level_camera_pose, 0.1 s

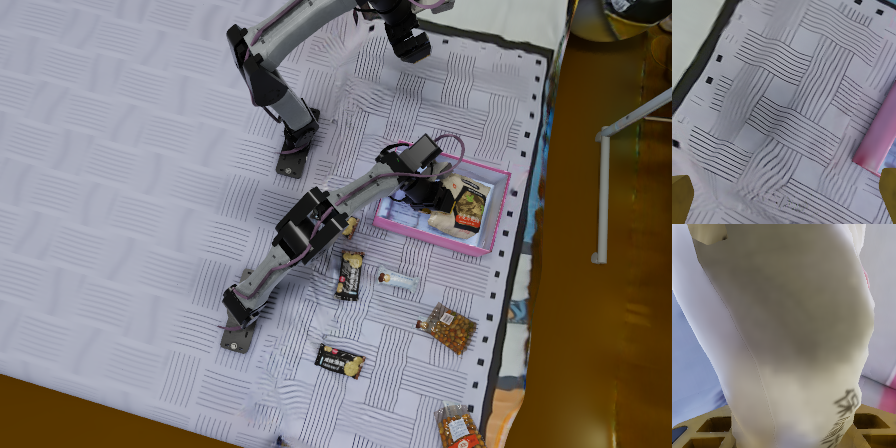R 263 1036 240, 69 60 -39, 59 -79 -18, 32. L 156 776 554, 50 86 13, 26 0 -96, 94. Camera 1097, 0 98 20, 100 0 0
R566759310569560461559421482032 L539694389550586513526500404094

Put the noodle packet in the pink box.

R565759310569561460559421483030
